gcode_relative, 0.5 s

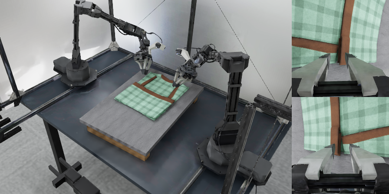R 157 -104 155, -53 39 -76, 82 -2 -58, 25. L 146 94 152, -46 -45 -77, -80 -16 57, 26. Camera -827 -729 989, 60 50 -62, 64 -77 0

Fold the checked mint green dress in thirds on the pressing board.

T1 G91 G1 X55.0 Y10.1 Z-7.9 A1.7 B-18.3 C-5.3 S26.0
T2 G91 G1 X54.7 Y-0.3 Z-7.5 A1.4 B-18.2 C5.7 S26.3
